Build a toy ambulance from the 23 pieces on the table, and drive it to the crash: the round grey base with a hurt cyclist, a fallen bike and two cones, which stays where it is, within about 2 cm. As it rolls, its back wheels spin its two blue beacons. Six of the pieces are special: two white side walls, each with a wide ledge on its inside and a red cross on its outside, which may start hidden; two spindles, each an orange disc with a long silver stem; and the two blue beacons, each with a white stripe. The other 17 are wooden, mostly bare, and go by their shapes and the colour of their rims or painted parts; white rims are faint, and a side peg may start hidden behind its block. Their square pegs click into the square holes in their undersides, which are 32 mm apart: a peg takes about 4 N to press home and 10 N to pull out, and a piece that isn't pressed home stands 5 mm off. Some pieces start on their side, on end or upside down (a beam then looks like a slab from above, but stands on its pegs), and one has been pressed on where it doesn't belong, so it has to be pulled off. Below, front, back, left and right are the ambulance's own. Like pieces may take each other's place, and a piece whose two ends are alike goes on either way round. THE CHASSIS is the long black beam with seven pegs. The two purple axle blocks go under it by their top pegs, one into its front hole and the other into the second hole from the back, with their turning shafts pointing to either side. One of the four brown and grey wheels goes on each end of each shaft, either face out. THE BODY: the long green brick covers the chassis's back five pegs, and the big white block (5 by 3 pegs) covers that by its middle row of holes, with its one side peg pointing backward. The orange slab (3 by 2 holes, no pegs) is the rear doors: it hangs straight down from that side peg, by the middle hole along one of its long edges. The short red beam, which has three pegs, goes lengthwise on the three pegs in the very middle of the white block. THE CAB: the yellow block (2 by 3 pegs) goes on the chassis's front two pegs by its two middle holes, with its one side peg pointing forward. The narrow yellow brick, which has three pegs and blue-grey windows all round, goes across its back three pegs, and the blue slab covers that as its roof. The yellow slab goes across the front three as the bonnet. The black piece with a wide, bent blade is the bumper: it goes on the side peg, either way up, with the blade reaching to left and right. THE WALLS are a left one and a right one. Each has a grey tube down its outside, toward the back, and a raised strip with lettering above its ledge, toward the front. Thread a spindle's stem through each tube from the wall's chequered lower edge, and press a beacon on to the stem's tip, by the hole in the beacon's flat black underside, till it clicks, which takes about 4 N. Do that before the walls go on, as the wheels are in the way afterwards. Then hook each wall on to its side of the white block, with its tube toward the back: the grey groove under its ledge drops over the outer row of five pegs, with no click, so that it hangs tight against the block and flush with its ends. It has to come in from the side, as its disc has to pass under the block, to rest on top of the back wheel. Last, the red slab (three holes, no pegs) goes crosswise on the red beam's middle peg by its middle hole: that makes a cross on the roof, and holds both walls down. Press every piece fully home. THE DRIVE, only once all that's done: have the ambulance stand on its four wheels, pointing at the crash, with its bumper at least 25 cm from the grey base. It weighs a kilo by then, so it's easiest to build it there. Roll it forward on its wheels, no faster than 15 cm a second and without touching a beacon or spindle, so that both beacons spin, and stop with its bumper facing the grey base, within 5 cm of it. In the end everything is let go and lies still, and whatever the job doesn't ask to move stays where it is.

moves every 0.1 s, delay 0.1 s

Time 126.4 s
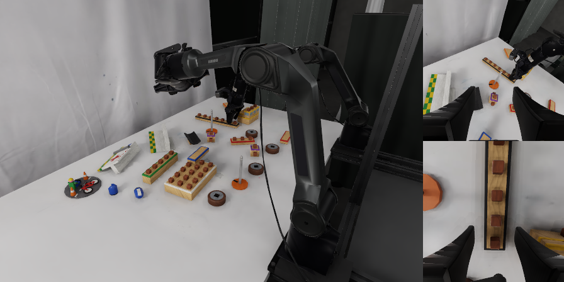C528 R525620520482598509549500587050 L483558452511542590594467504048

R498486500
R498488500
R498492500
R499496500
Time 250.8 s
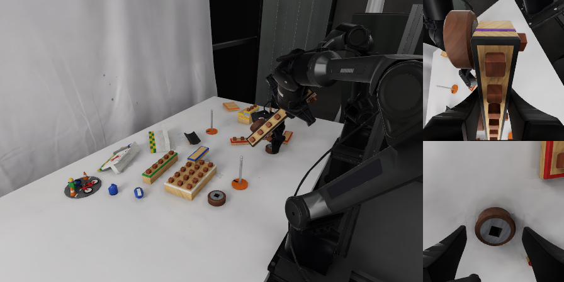C528 R562623462500600500507500600070 L557566419523565572558551436031

R500509500
R500509500
R500509499
R500506499
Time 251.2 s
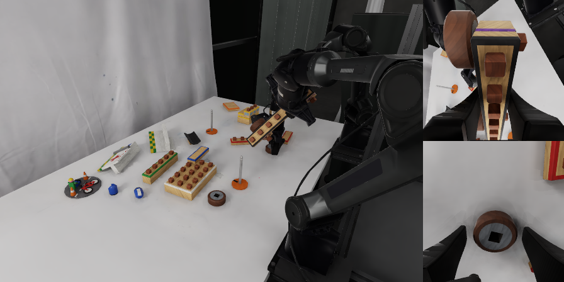C528 R562626462500600500507500600070 L557566419523565572558551436031

R500503499
hold
hold
hold
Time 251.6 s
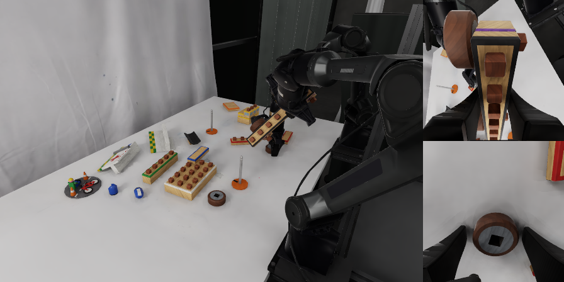C528 R562627462500600500507500600070 L557566419523565572558551436031

R500501500499500500460
R500500500499500500460
R500500500499500501460
R500500500500500500460
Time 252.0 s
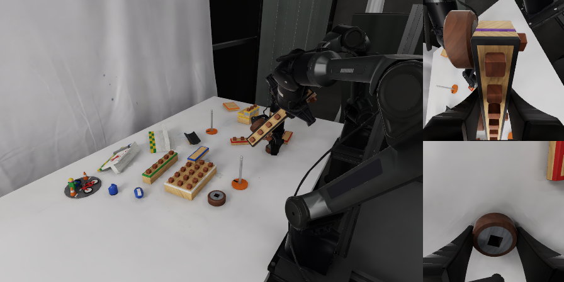C528 R562627462500600500507500600051 L557566419523565572558551436031

R500500500500500500460
R500500500500500500460
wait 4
R501486501 L489502508499493498490
R502473502 L479503516498486497490
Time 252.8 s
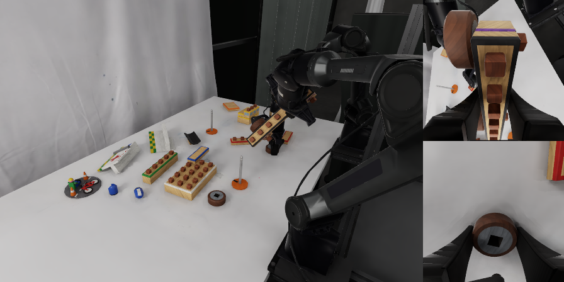C528 R562627462500600500507500600051 L557566419523565572558550436031

R495463504496505504490 L469503523498480496490
R486457505491508509490 L462502527500477497490
R477459507488511514490 L460502529501476497490
R473461508487512516490 L460501530503476497490
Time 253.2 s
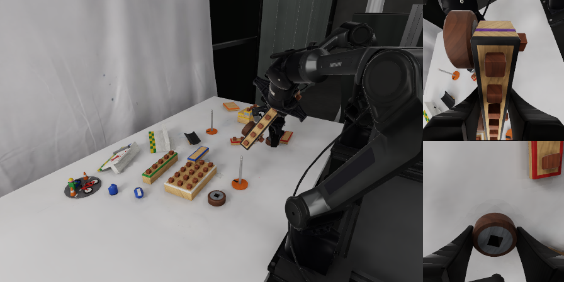C528 R560618463495600495513506599051 L549568426513567573573543448031

R473461511488512518490 L460499531504477496490
R473460514489512519490 L462498531506477496490
R472458517491512520490 L463496532508478496490
R471457520491513521490 L462496533509478496490
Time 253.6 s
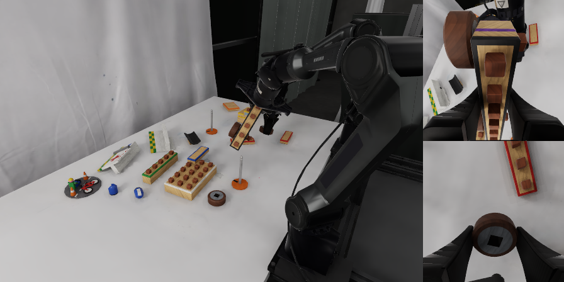C528 R553606467475595483526524594051 L536570436496565576589537473031

R478467514495509516490 L474494523507486499490
R480466516496508516490 L477493524508487498490
R480462519496509517490 L477493526510487497490
R483466517497508515490 L480493523509489498490
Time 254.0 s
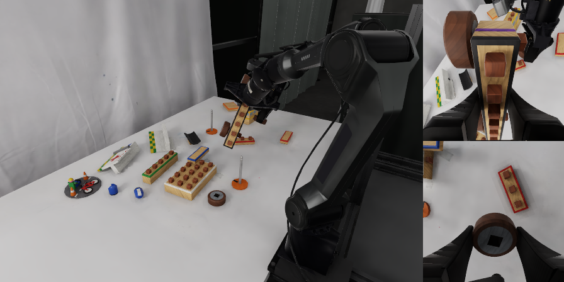C528 R547598472459589480532535588051 L528571444486561578594533491031

R482463519497509516490 L480492525510488498490
R482460522498509517490 L480491528511486497490
R485463521498508515490 L482491525511488498490
R485460523499509517490 L485490526512490497490
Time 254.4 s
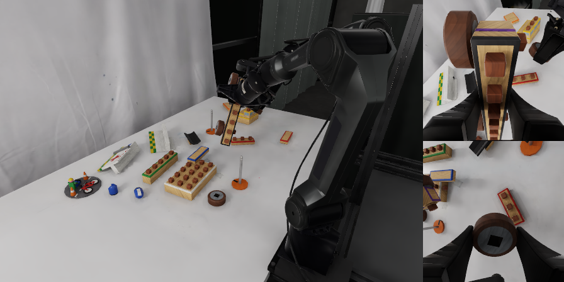C528 R542589478444581482536543583051 L522572452478556580596527508031

R486457525499509517490 L487490529514492495490
R488460523500508516490 L490489527514494496490
R490459525500509516490 L491489528515495494490
R491457527501510517490 L492489529516497494490
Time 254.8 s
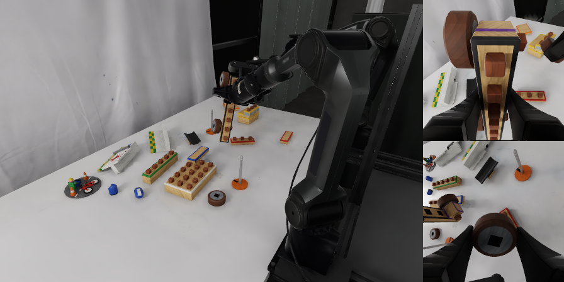C528 R539580485432572486537550578051 L518573459473550582596517521031

R493458526501509516490 L494488528515499494490
R484468521502508514490 L497489531517499491490
R475479516502506512490 L497489533519499489490
R478485510502504509490 L499490535520499487490
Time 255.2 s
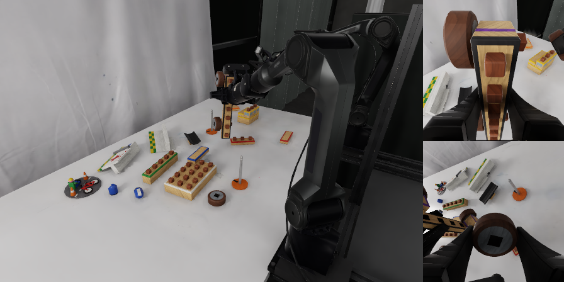C528 R536572493422562494538555575051 L516574468475542587596502526031

R486490506502501506490 L502491535520500486490
R492491501501500503490 L505492534520502486490
R495491499501499503490 L508492533520504485490
R495491499 L513493531519506485490
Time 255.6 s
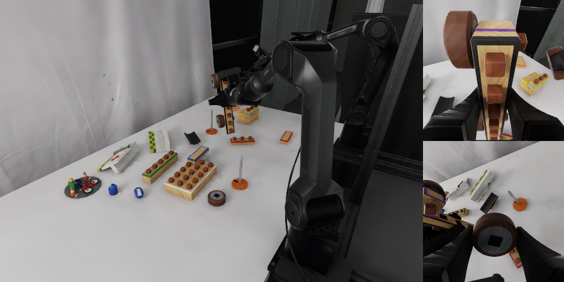C528 R533572494420560496538556574051 L516577479479531593594479528031

R495492500 L516493529518507485490
R496493500 L514490520514506490490
R498495500 L515490516512507491490
R499498500 L516491514511507491490
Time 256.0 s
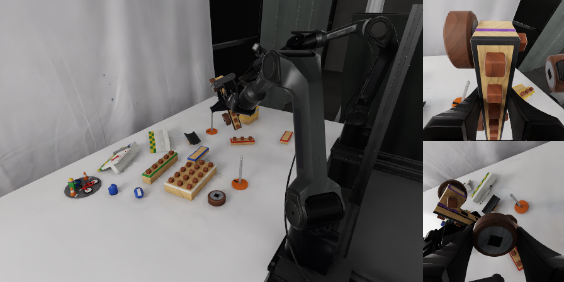C528 R532570494419558496536556574051 L517580486486522596589460522031

L517491514511508491490
L515490510509507495490
L515489509508506496490
L515489507508506497490
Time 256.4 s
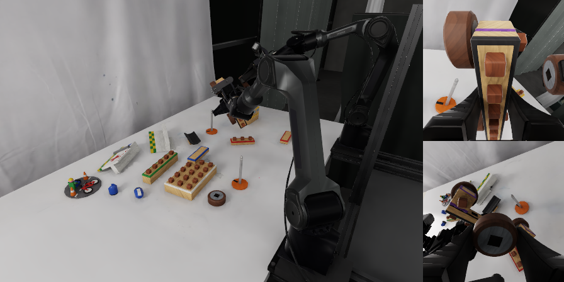C528 R532570494419558496536556575051 L520582489491518598585450517031

L515489507508507496490
L516490507508507496490
L515490507507507496490
L515490507507507496490
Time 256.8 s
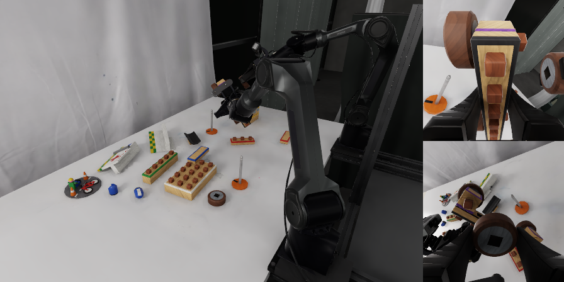C528 R532570494419558496536556575051 L522583490495515599582445513031

L513488505506506498490
L511487503506505500490
L510486502505504502490
L509485502505503502490
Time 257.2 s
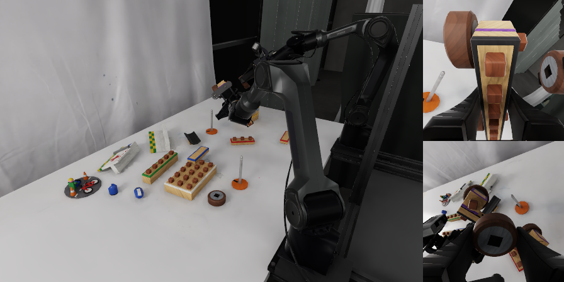C528 R532570494419558496536556575051 L523584491498514599580440510031

L508485501505503502490
L508485501505503502490
L507487501504503502490
L506490501503502502490
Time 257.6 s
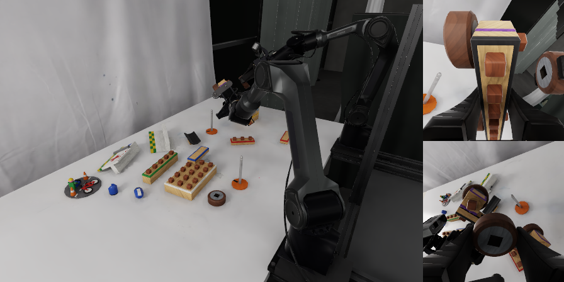C528 R532570494419558496536556575051 L524583492500511599580441507031

L503492500
L501494500
L500495500
L500497500
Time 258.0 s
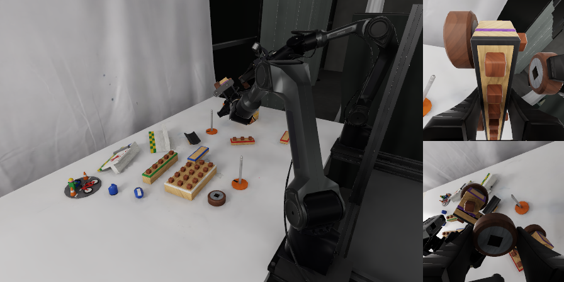C528 R532570494419558496536556575051 L525581492501510599581441505031

hold
hold
hold
hold
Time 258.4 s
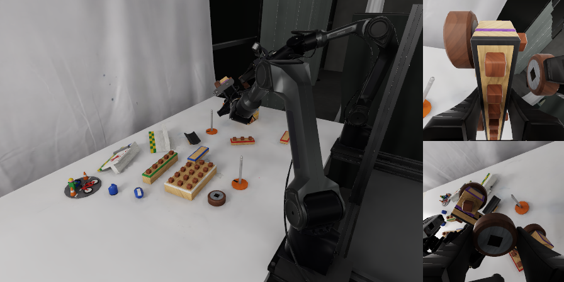C528 R532570494419558496536556575051 L525581492501510600581442505031

R496495500499496500490
R492490500498492501490
R488487497497488502490
R488487496496486502490
R488486495495485501490
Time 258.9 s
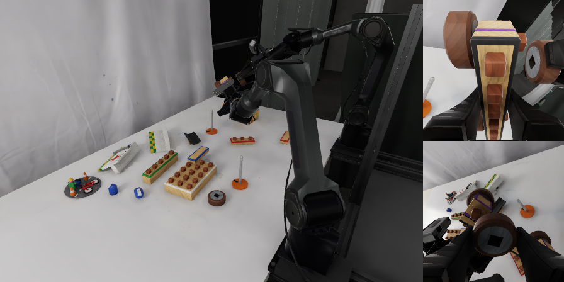C528 R528567494418556488529558577051 L525581492501510600581442505031

R489486495496485501490
R492492495497490500490
R494499496498494500490
R497502497
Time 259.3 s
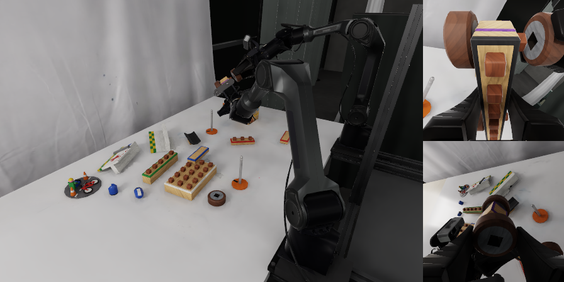C528 R524563493420554475517561578051 L525581492501510600581442505031

R499502498
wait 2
R501499498
R501499498
hold
R500501498
R498502497
R497503497
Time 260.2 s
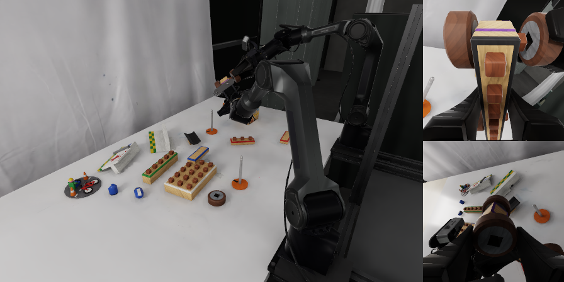C528 R523564493420554474516561577051 L525581492501510600581442505031

R495505499
R495505499
R495505500
R495503497
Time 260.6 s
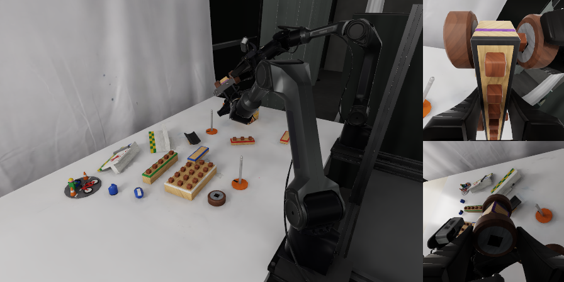C528 R522565492421554473516562577051 L525581492501510600581442505031

R494503493
R495502490
R497502488
R499502488 L503499500
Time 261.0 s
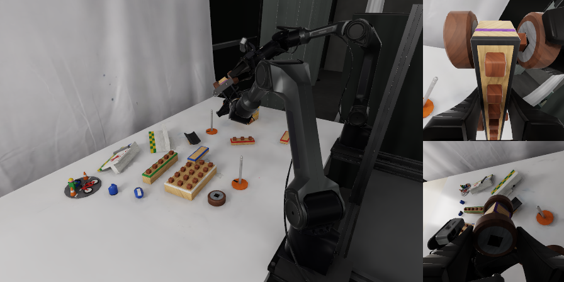C528 R521565491420554474516561578051 L524581492500510599581441506031

R500502490 L503499500
R501502491 L504500500
R502502492502504498490 L504500500
R502502492506509497490 L504500500
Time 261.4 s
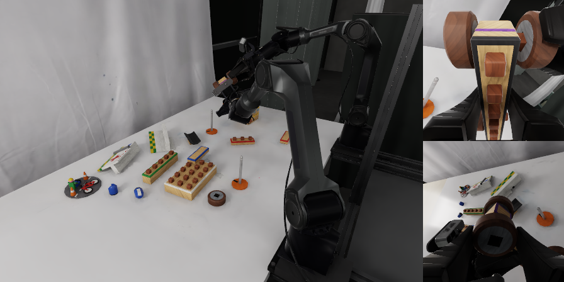C528 R520565491419554476517561578051 L524581492499510599581441506031

R503502492509513497490 L503500500
R503502493510514497490 L503501500
R504502496507509497490 L502501500
R503503498504504498490 L501502500
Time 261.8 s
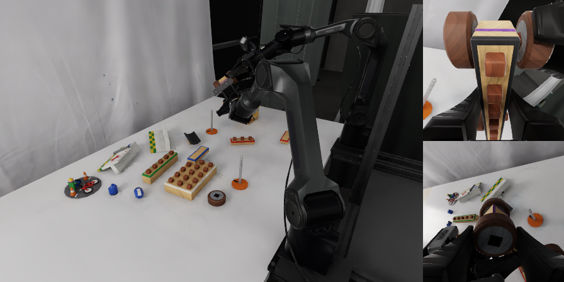C528 R520565491419558494531552580051 L524580492500509600581441505031

R503503499 L501502500
R503504500
R502504500
R502504499
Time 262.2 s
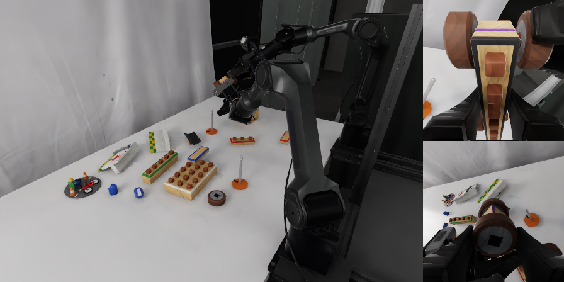C528 R520565491419558495531551580051 L525580492500509600581441505031

R503503499
R503503499
R502504499
R502503499
R502503499
R502502499
